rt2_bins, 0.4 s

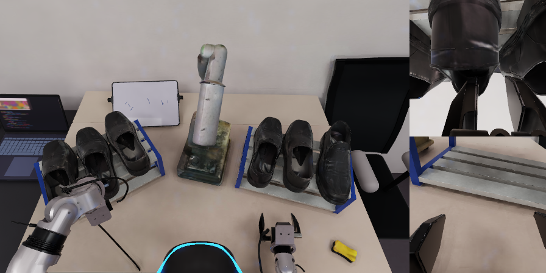R 274 -255 56, 97 -11 -22, -8 -99 15, 86. L 321 300 223, 63 37 -68, -46 88 5, 25. Camera 1 3 837, 61 -3 -79, -2 -100 2

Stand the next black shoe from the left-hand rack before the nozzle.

0 128 128 128 128 128 128 1 137 133 114 128 128 128 180
